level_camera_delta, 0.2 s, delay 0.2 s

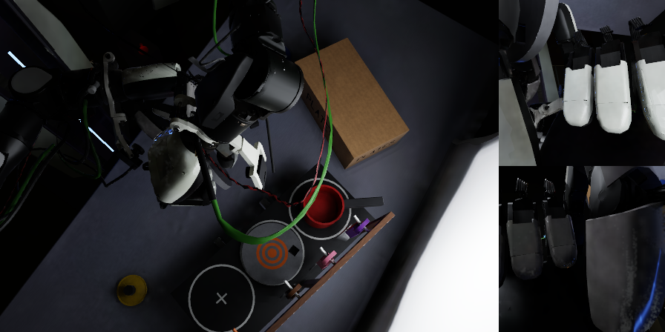R -86 626 224, 44 86 -25, -82 27 -51, 9, tips 45 89 66, 46 54 70, 22 74 7, 36 73 -8, 46 74 -26. L -58 615 174, -3 86 51, -82 27 -50, 30, tips 47 -97 66, 47 -40 69, 24 -71 8, 36 -69 -6, 50 -67 -21. Camera 833, 0 96 28, 100 0 0

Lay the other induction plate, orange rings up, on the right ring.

R499502495496499503491t500500500i500500500 L504453495495499498506t500500500i500500500
